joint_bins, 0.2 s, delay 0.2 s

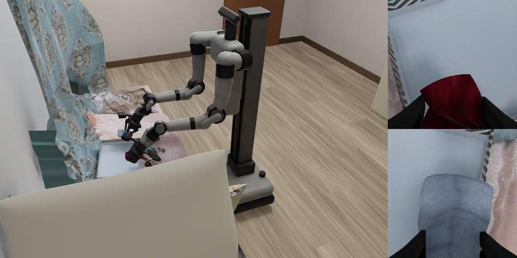R joints 6 -8 -1 -94 -12 53 -3, 588 -149 101, 61 1 -79, 2 -100 1, 40. L joints -6 7 -13 -84 -11 40 -27, 617 95 115, 55 -36 -75, -56 -83 -1, 46. Torso joints 471. Base. Camera 788 1516 1242, -29 -77 -56, -94 35 0

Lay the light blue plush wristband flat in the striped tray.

118 122 133 147 126 122 129 109 121 125 128 142 124 117 123 127 128 128 128 128
